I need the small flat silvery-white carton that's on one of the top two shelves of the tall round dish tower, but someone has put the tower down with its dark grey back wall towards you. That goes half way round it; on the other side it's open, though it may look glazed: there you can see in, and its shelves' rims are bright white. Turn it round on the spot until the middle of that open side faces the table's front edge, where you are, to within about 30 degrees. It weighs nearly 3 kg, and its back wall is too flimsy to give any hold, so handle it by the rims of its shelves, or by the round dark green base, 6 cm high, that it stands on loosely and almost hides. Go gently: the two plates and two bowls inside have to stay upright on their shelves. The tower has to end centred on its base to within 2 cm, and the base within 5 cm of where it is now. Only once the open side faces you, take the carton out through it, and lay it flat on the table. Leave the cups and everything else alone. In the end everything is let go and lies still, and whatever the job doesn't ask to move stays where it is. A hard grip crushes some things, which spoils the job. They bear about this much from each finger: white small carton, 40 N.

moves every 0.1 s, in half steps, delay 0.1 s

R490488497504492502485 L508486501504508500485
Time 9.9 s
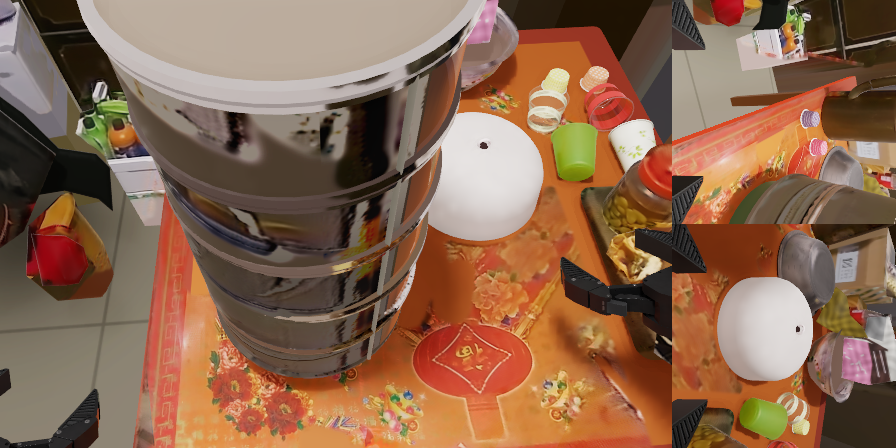C558 R583655339472556578593497536108e590651217 L419662298518559579598499479108e426646171

R480476493508484503485 L516472505510514497485
R471462488512478505463 L520456507514522497462
R465454486515472509469 L529446508518528495469
R463450484515470511460 L527442508518528493460
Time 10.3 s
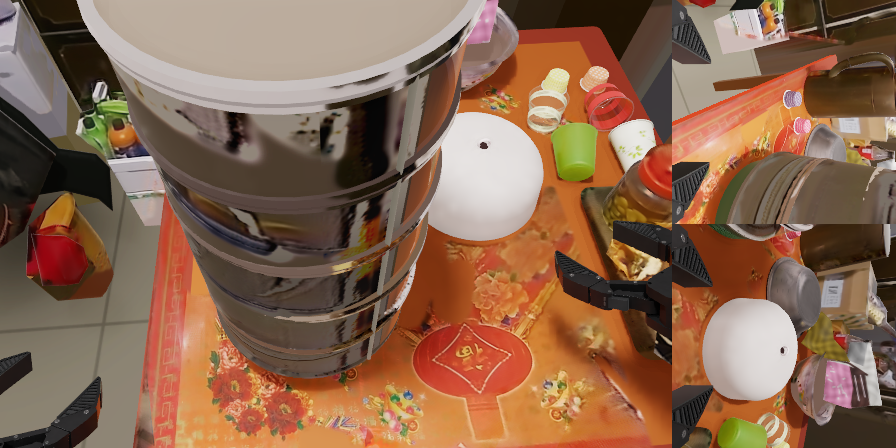C558 R577649338459550577588498548082e591650215 L424655299530552580594499466083e424645172

R467452486515470511472e529490490 L527442508518528493471e467492514
R465450486515470511465e532488496 L527440512518530493465e465492520
R469454486513470511476 L527442510517530491476
R463452486513468513472 L527440512517528489472
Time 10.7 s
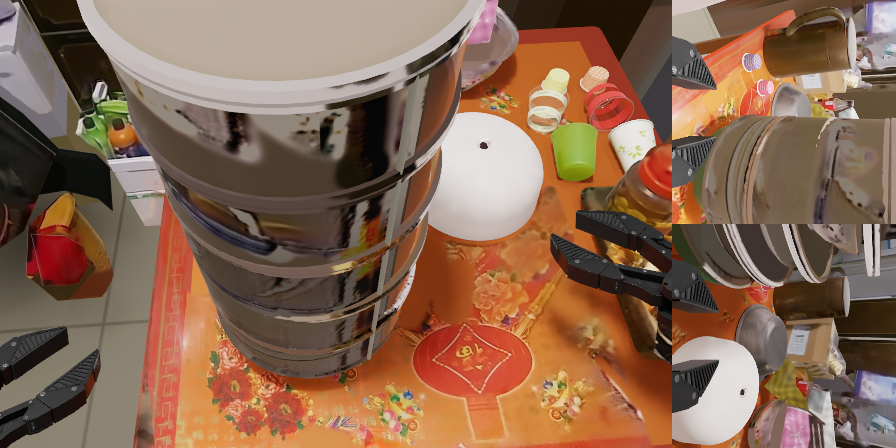C558 R568638334438537569574499567041e595649214 L431643301551539577584499445041e418643175

R465448488513470513481 L529440510517528489481
R463448488511470515480 L533438512515530487479
R461446489511468515487 L533440512515532487487
R461446489509468515490e519488537 L531438512515530487490
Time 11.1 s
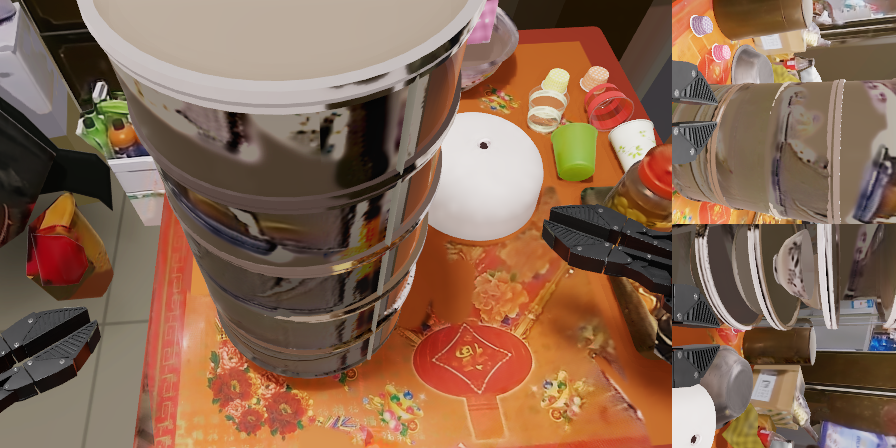C558 R560628331420524555556499583013e597648218 L438630302570525567570499428013e413644184

R461446487509468517495e517488539 L533440512513530485495
R461450487507468518493 L533440512511530483492
R459450489505468518500 L533440512511530483500
R476468496505482510500 L519464507507518491500
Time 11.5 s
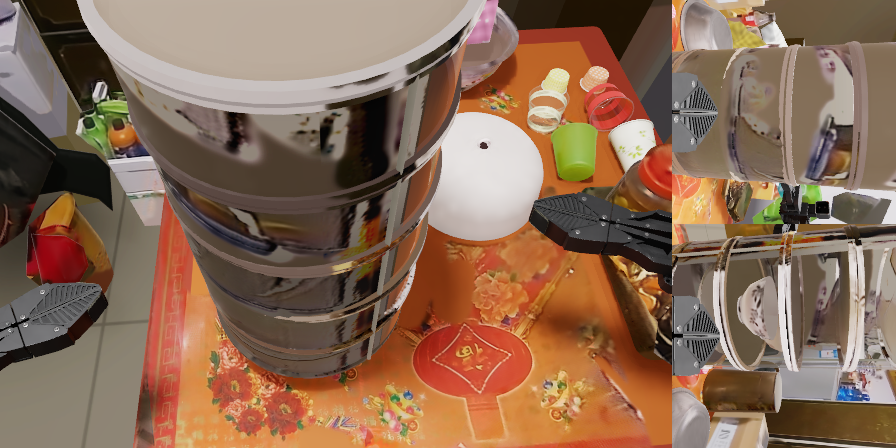C558 R551617327407510535535501594000e599646226 L445617304585510552552499415000e408644195

R492488503502496502500 L506488504502506498500
hold
hold
hold
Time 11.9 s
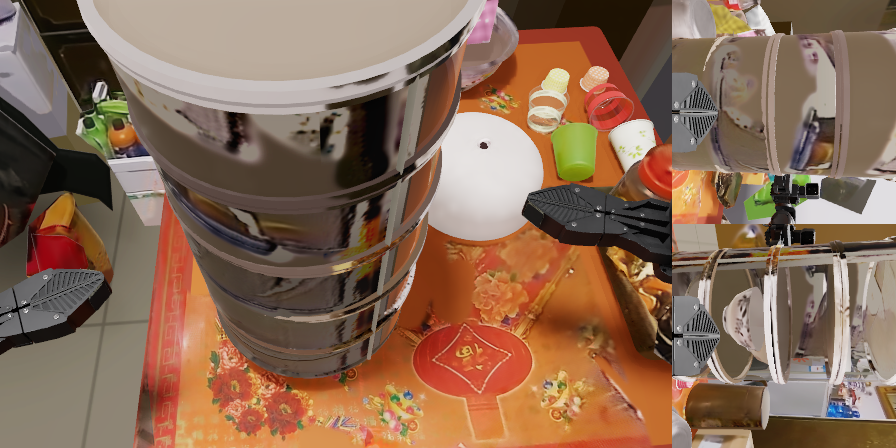C558 R549615327405507531531500595000e598646230 L446614305588507548548500412000e407644200

hold
R485500519498498504500 L510502497506508498500
R471500540495498508500 L520502493510518497500
R460500555493498511500 L526504492510522497500
R454500557493498511500 L528502492512524497500
R455500553493498511500 L528502494512522497500
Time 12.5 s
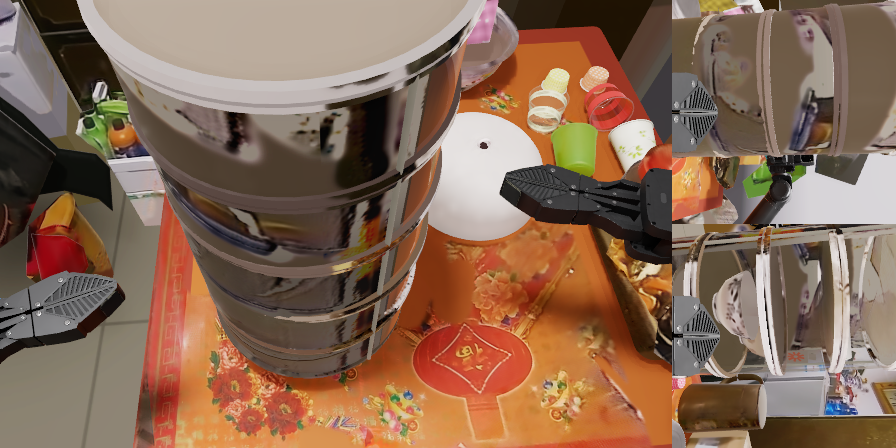C558 R544615335405504530530505595000e595645236 L450614303593503536536505407000e408644204

R455500553493498513500 L526502494512522495500
R456500559493498513500 L528502492512522493500
R458498555493498511500e483484543 L528502494512520493500
R458496555493498511500e487482543 L528502492512522493500e498494530
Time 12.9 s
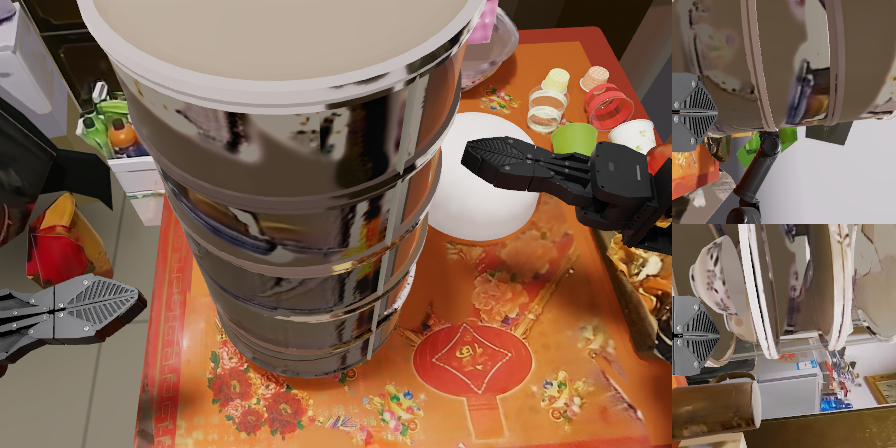C558 R535615347404498529528513595000e589643246 L455615301598497520520513403000e409644211

R456500557493498511500 L528502492512524493500e494490532
R456500555493498511500 L526506492508522495500
R455496553493496513500 L528502494510520493500
R456494555491496513500 L530496492511522491500
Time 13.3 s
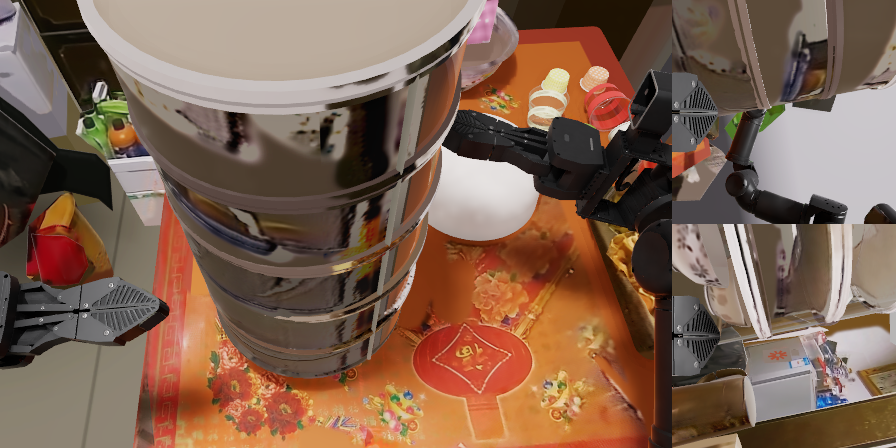C558 R527616358404492528526520594000e585639255 L461615299600492504505520402000e409644217

R455494553491496511500e485468547 L530496494509522491500e498490534
R445470550489496515500e483460551 L538476495513522489500e497484542
R437452548485494515500 L546462497517524487500
R444442528487492515500 L544446499517520487500
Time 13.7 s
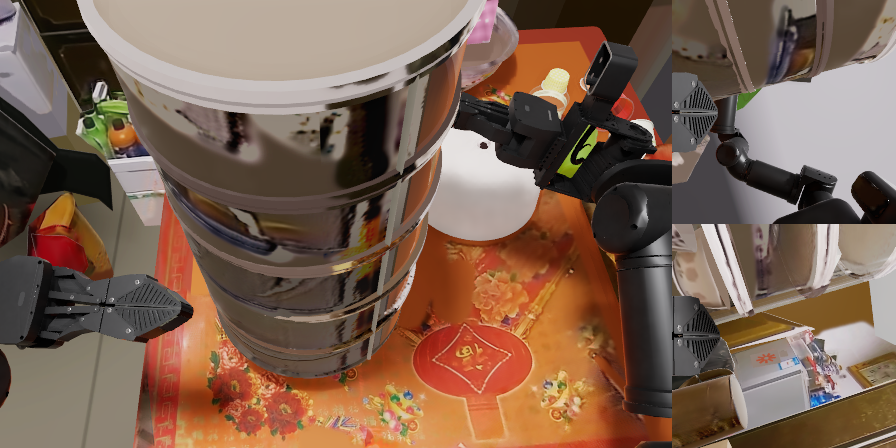C558 R517612369405485527521530593000e580633264 L467612297598485487491529405000e411642225

R459440509491494511500 L536442506513510489500e503486540
R480468503494498506500 L518464505508504493500e491486519
R494484500e508494503 L508494501
Re514496501
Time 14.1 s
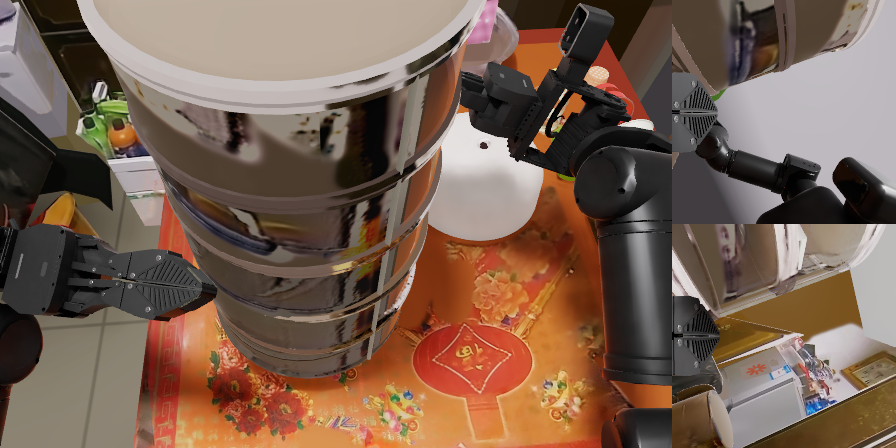C558 R510603371405481524516537592000e576629269 L473604297596481478486536408000e413641233

R502504500
hold
hold
hold
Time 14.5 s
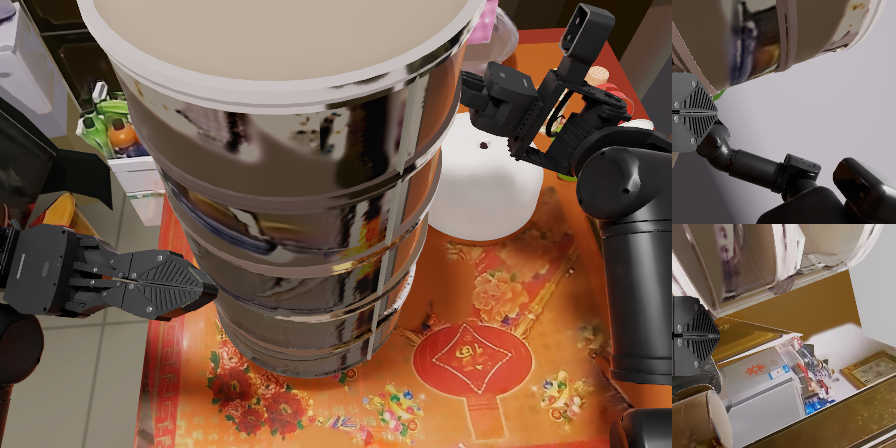C558 R510604371405481525516537591000e578628269 L473604297596481478486536408000e413641233

hold
R491500491500496500500 L507500510
R483502481500494500500 L515500519
R481502479 L517500519
R483500481e515506491 L513498515e487484513
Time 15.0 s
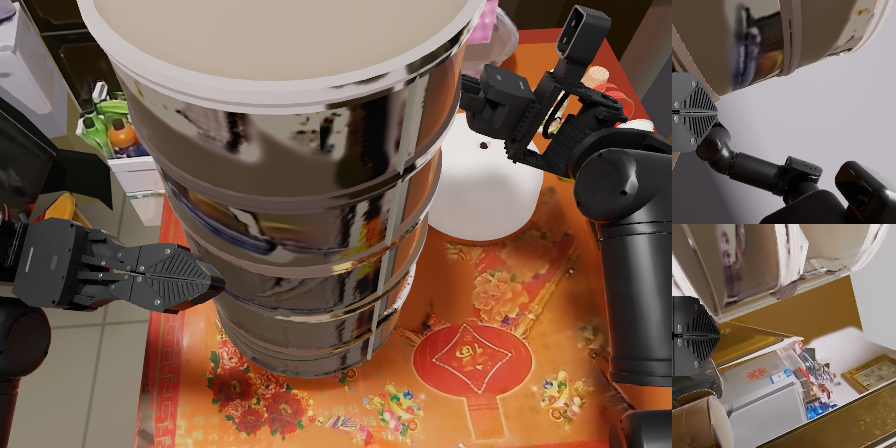C558 R509604369405481523514537592000e578629269 L475604299596481478486536408000e414640235

R487498485e520504493 L509496513e479480509
R489498485 L509498513
R487492483 L511494513
R483488479502494500500 L511492513
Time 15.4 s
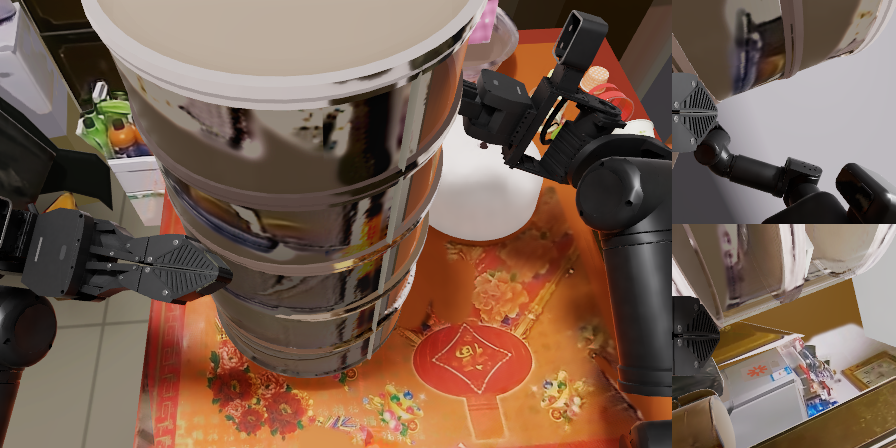C558 R508604369405482525517537591000e581630267 L476603301595481477485537408000e412638237

R482488477502492502500 L507494516
R484488475502490502500e518496501 L505496516498496500500e484486505
R486488471502490502500e524494498 L501496516498494500500e478482501
R488490469504488500500 L497498518498494502500
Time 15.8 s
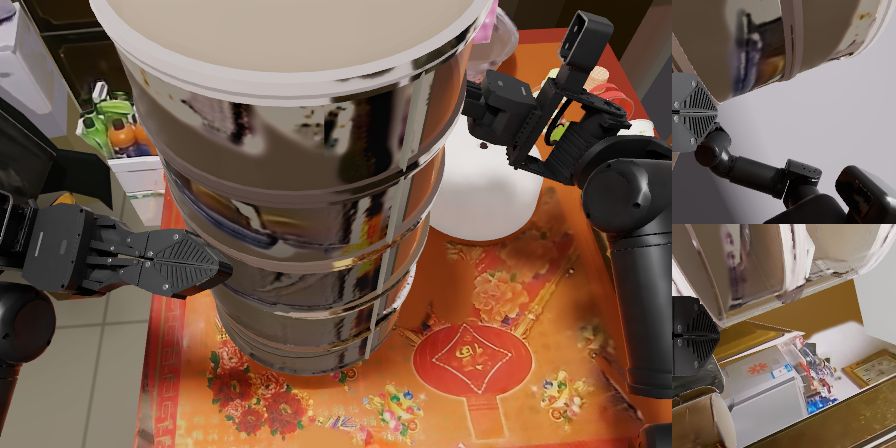C558 R510604368405482525517537591000e582630267 L476603302596481478486537408000e410636238

R490488467504488500500 L493496519498494500500
R496488464504486502500 L489494521498492500500
R497488462504486502500 L486494523496492500500
R498488464504486504500 L484492523496492500500
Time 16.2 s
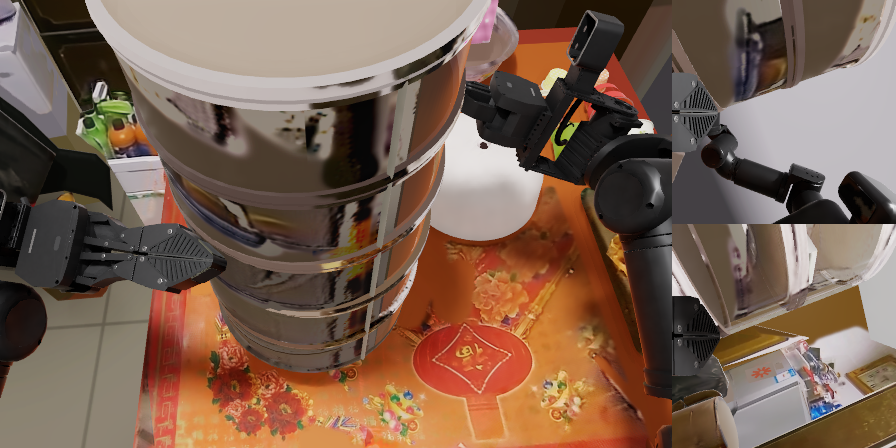C558 R512604366404483523516536592000e586629266 L474603304596482480487535407000e408635238

R497486462506488506500 L483492521496492496500e482484501
R498486464509488507500 L482492523494492494500e484486501
R500486466511488509500 L486494525492494495500
R500484466511488509500 L486494525492494495500
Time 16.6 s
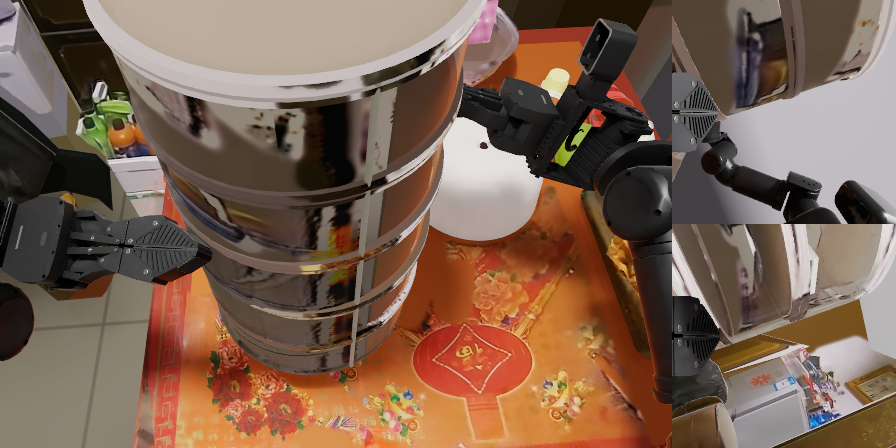C558 R515605363404481519512533594000e588630265 L470603307596480483490532406000e406633237

R500484466509490507500 L488494523492494495500
R500484466511490507500 L488494523492494495500
R502484464511490507500 L488492525492492495500
R500486464511488507500e512502493 L488492527492492495500e490490503
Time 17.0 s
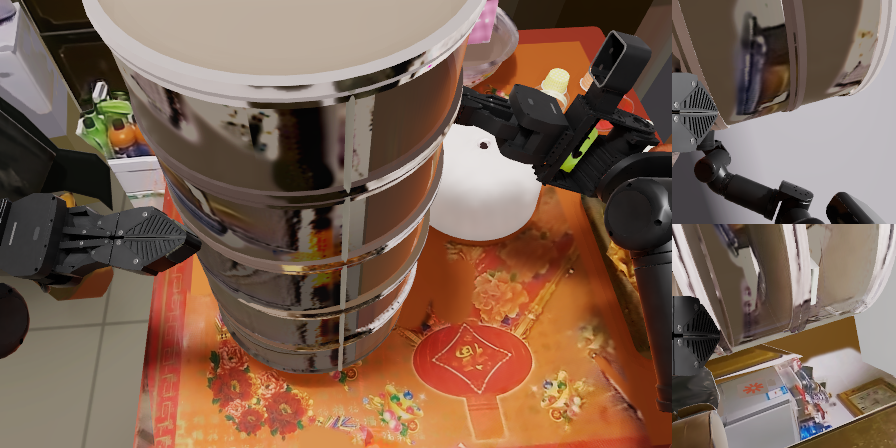C558 R518605360404477515509528596000e589631263 L467603310596476487493526404000e405632238

R500484464510488505500 L488492527492492495500e490488503
R498486464510488505500 L490494525492494497500
R497486462512490505500 L492494527492494497500
R497486462512490505500 L492494527492494497500
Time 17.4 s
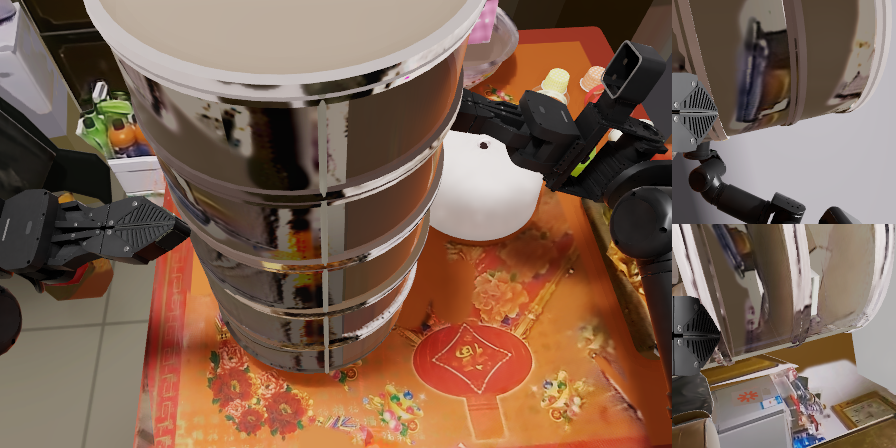C558 R520604357404474512506523597000e591632262 L465603314596473491497521402000e404631238

R495486460512488505500 L492492527492494497500
R495484462512488505500 L494494526492494499500
R495486462510490503500 L496494528492494499500
R493486462510490503500 L496492528492494499500
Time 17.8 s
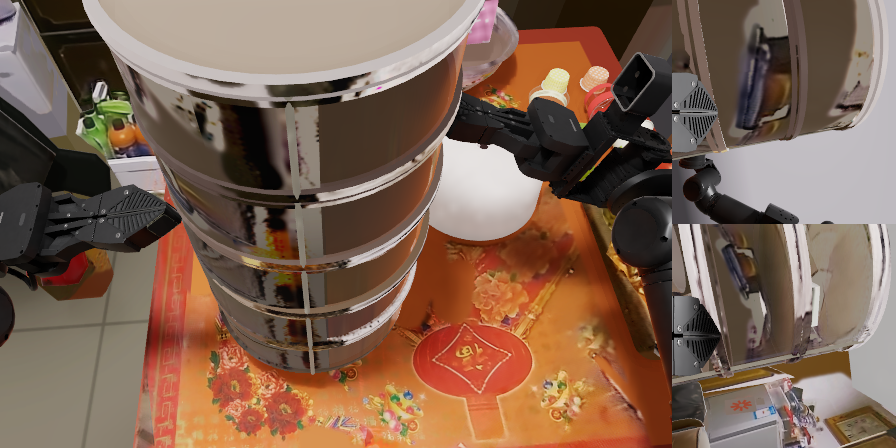C558 R522604353404472508503517599000e592633260 L462603318596471495500515401000e404630239

R493486460512488503500 L498494526492494499500
R493486460512488503500 L500494524492494499500
R491486460512490501500 L502494526492494499500
R491486460512490501500 L502494526492496501500
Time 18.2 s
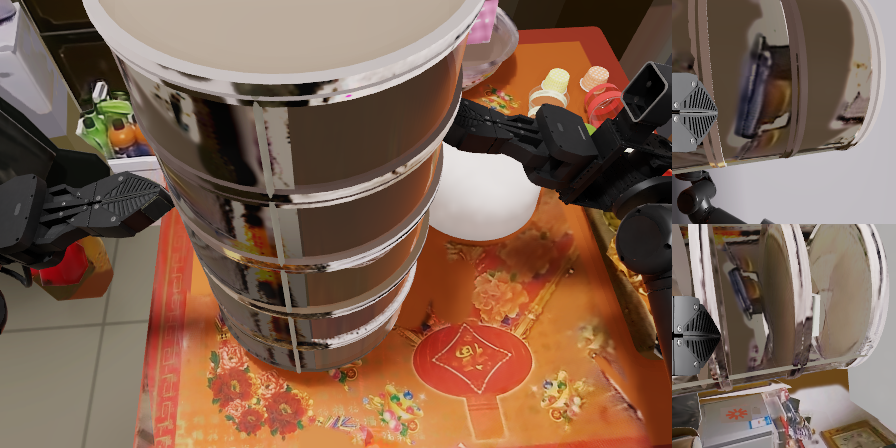C558 R524604348404471503500511599000e593633259 L460603322596471501504509400000e404629240

R489486461512490501500 L504494524492496501500
R488486465510490501500 L505494520494498500500
R488486467508490501500 L509496513496498500500
R488486471508490501500 L511496511
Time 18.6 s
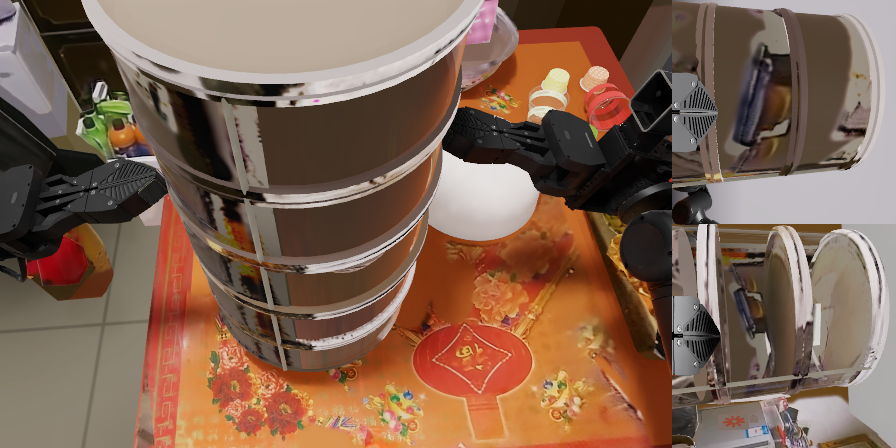C558 R525604344404472499497506600000e594634257 L458603327596471506507503400000e403628241

R486486471508492501500 L511496511496500500500
R486486473508492499500 L511496511e497490508
R486488475508492499500 L513496511496500500500
R485488479506494502500 L514496505
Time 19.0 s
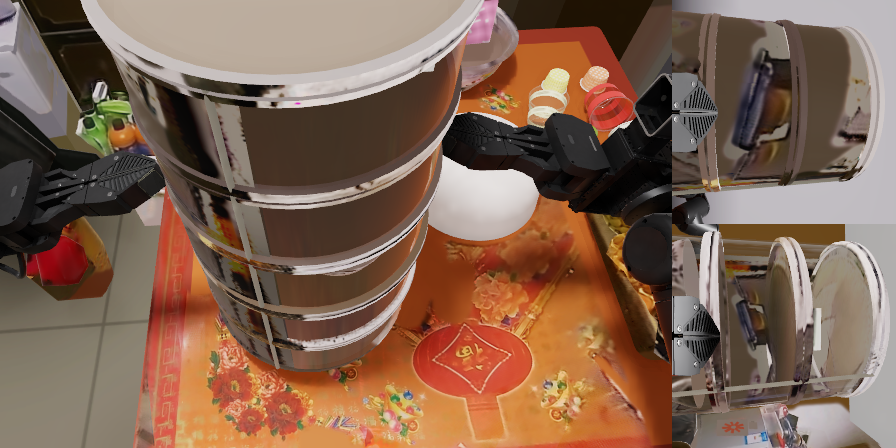C558 R526604342404473496495503600000e595634256 L458603329596471508508501400000e403627242

R483488483504494502500 L514496499
R485488485502494502500 L514496497
R485488485502494502500 L514496497
R485488485502494502500 L514496497
R485488485504494502500 L514496497
R485488485504494502500 L514496497
R485488485504494502500 L514496497
R483488487502494502500 L514496497
R483488487502494502500 L514496497
R485488487502494502500 L514496497
R485488487502494502500 L514496497
R483488487502494502500 L514496497
R485488481504494502500 L514496501
R484488477506494502500 L514496505500500500500
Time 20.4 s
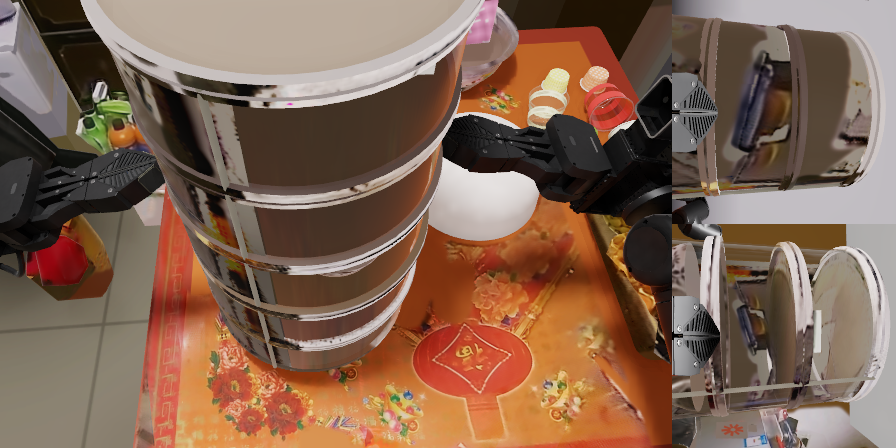C558 R526604341404473496495503600000e595635256 L458603330596472509509500400000e402626242

R486488471506492502500 L515496511
R488488469504490502500 L515496515500500500500
R488488465506490502500 L515496519496500498500
R488488465508492503500 L515496519494498496500
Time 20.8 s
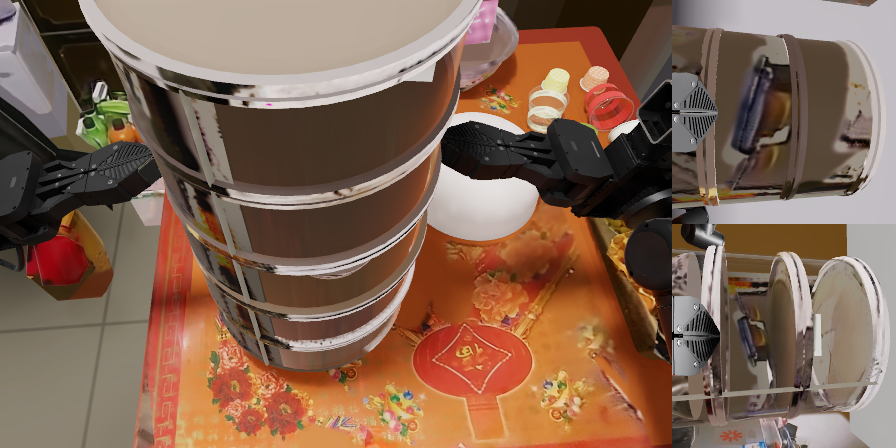C558 R526604338404473493492501600000e595635255 L457603333595472511512499401000e403626243

R488488465510492505500 L517496519494498496500
R488488467510492505500 L519496519494500496500
R488488469510492505500 L519496519494502496500
R486488469510492503500e506500498 L519496519494500496500
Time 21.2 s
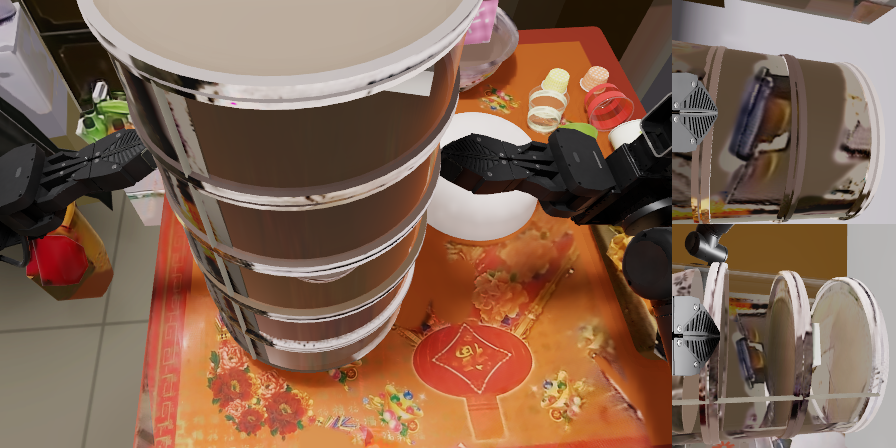C558 R526604333405471488489495599000e596636253 L457603338594471516515493401000e404625245

R486490471510492503500e508498497 L521496517494500496500
R486490471510494503500 L521496515494502496500
R486490473508494503500 L523496514494502498500
R486490473508494501500 L525496514494502498500
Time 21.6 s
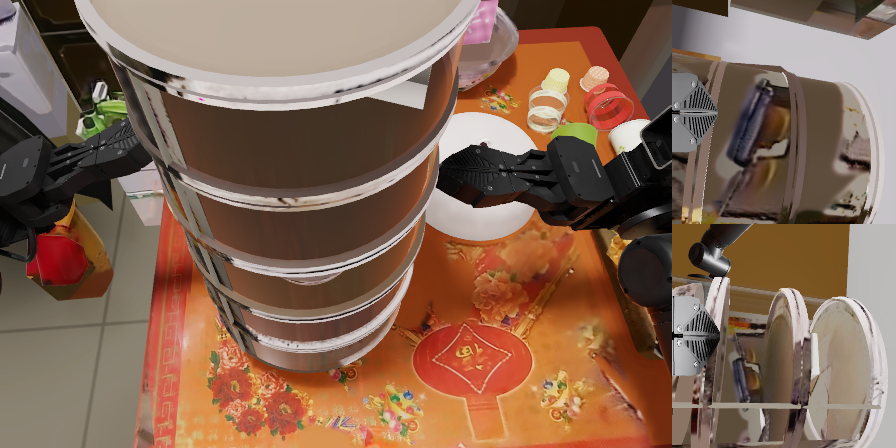C558 R525604328406471483486490598000e596637252 L457603343593471521518488402000e405625247

R484490475510494501500 L525494512494502498500
R484490475510494501500 L525494512494502498500
R484492477510494501500e508496499 L527494510494502498500
R484492477510496501500e510496499 L527496510494502498500
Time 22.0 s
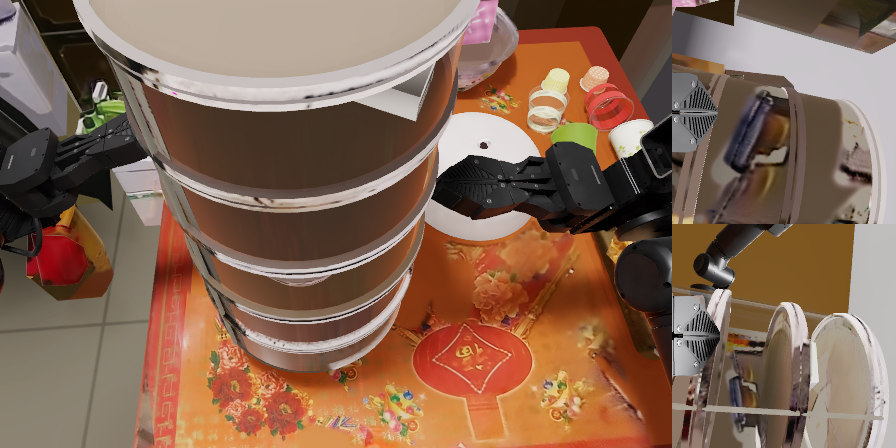C558 R524604324406472479483484597000e597637251 L458603347593472525521482404000e406624248

R485492481508496501500 L529496508494504500500
R485492481508496501500 L529494508494504500500
R485492481508496501500 L529494508496504500500
R483492481508496499500 L528494506496504498500
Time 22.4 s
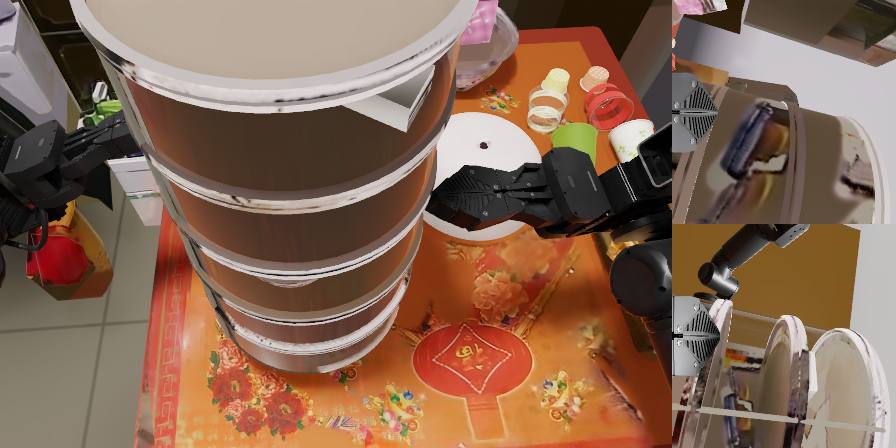C558 R522604320407473475480479596000e598637251 L459603351592474529523477405000e406623249

R483492481508496499500e512492503 L530494506494502500500
R483492483510498499500e514490503 L530494506494504500500
R483492485510498499500 L530494502494504500500
R483492487508498499500 L530494504494504500500
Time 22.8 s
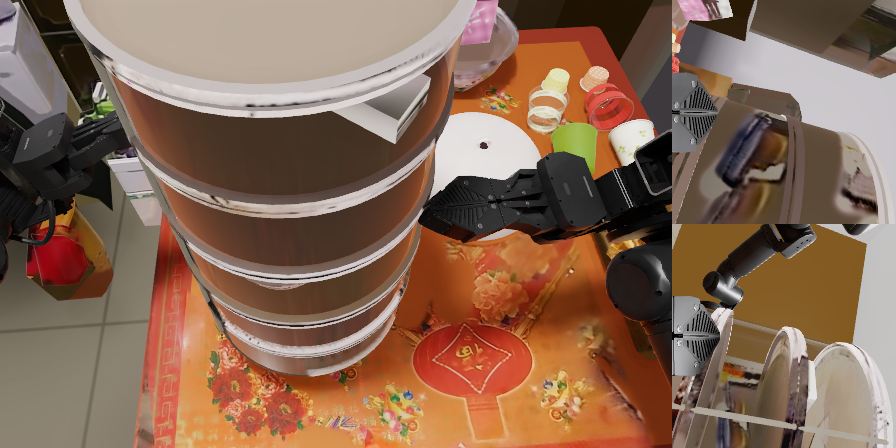C558 R520604316407476471477473594000e599636251 L461603355591476533526472408000e407622251

R483492487508498499500 L532496502494504502500
R483492487508498499500 L532496504494504502500
R483492487508498497500e511490507 L534496502494504500500
R481490489508498497500e513488507 L534496504494504500500
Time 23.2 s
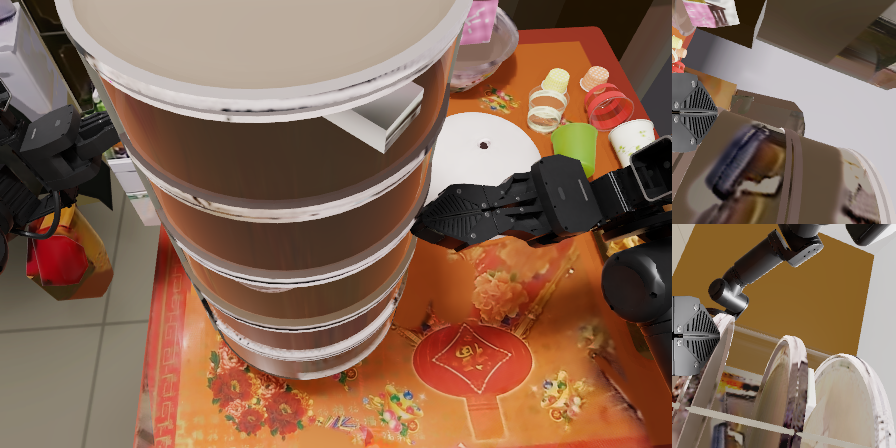C558 R518604313408479468475469592000e600636251 L463603358591479535528468409000e407621252

R481492491506498498500 L534498502496504502500
R484492495506500500500 L534498498496506502500
R500500500500500500500 L500500500500500500500
R500500500500500500500 L500500500500500500500
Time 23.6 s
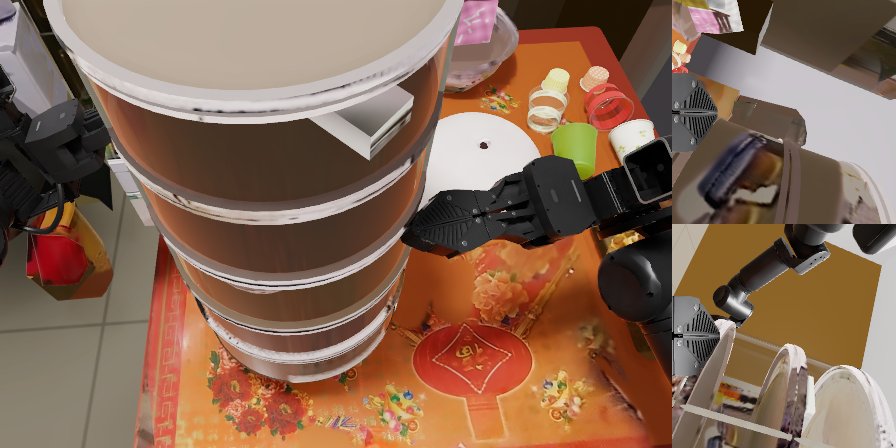C558 R516604311408482465473466590000e601635252 L464603360591481537530466411000e407620253

R498498502
hold
R498496502
R498496502
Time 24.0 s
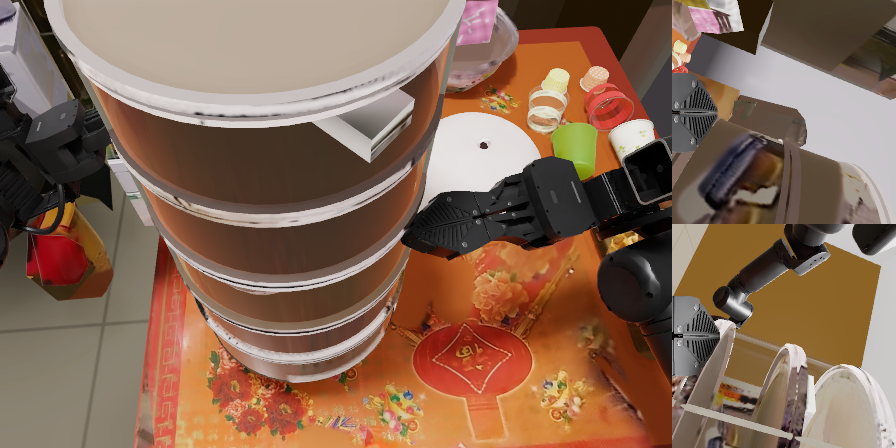C558 R516604311408482465473466590000e601635251 L464603360591481537530466411000e407620253

R499496492498502502500 L499502508498500498500
R501498482496504502500 L493504517496500498500
R519500487490506505500 L472506496502504498500
R536502498484506505500 L452502473510508497500
R540504525480508503500 L445504458516508499500
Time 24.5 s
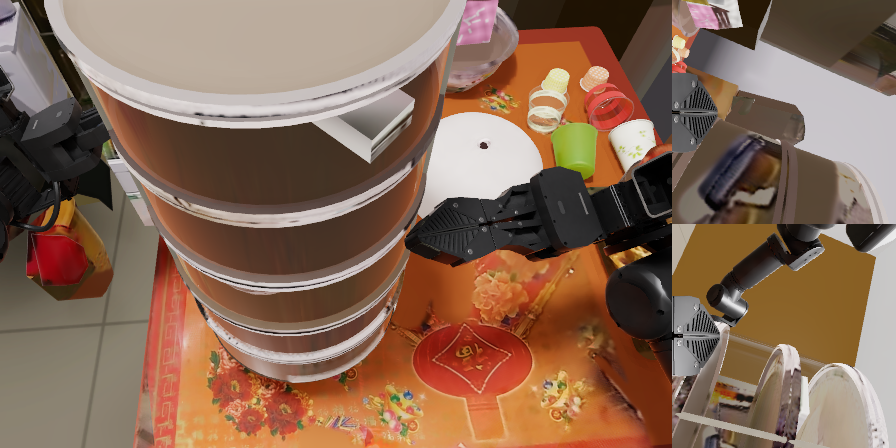C558 R518603309408477469477470592000e603635248 L461603359592479534526466410000e408620254

R535504546480508503500 L448504449520508497500
R529502544482506501500 L457504455518506497500
R523500551482508499500e509486513 L465506452516506499500
R520498561482510499500 L468502440520508501500
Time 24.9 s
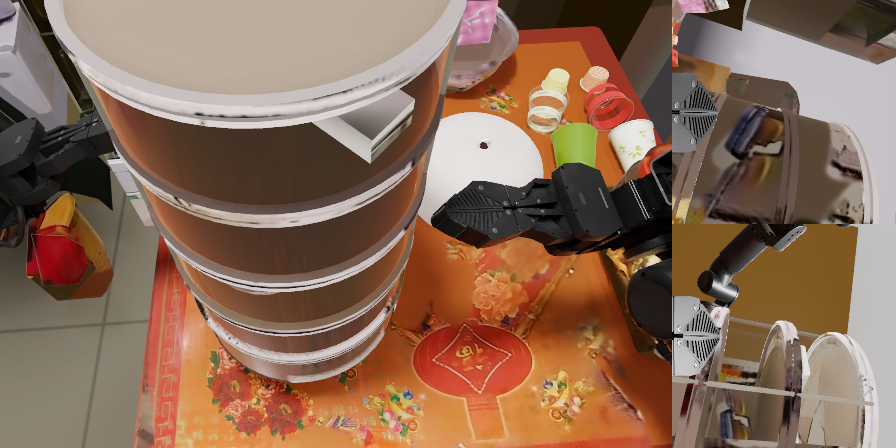C558 R524603317407472478482483597000e606635247 L453603349593473525519478404000e405621251

R515502549486506499500 L474502448518506499500
R508500552486506497500 L484502445516506501500
R504500562484508497500 L489500433518508505500
R504498554488508497500 L488500441516508505500
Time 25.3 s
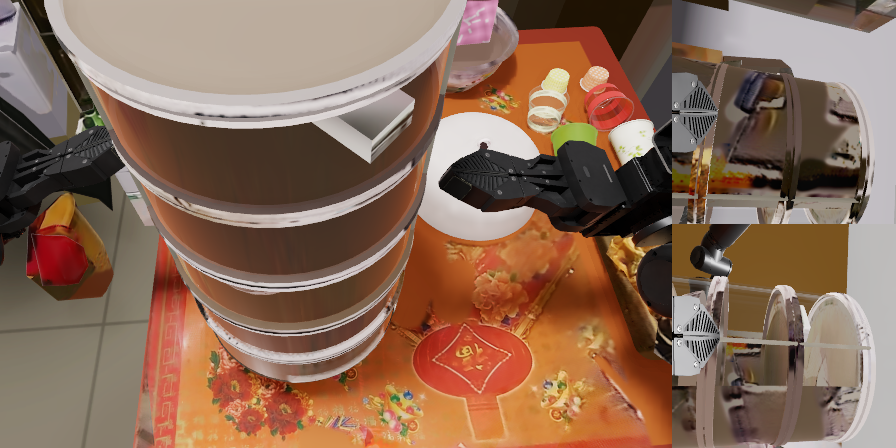C558 R527603329405471487488494599000e606632251 L449603337594471516514491401000e403623246

R496498554486508499500 L496502440516508501500
R490500561484508499500 L501500432516510501500
R490500553486506501500 L502504440514508501500
R486498553486508501500 L510502441516508501500e496518470
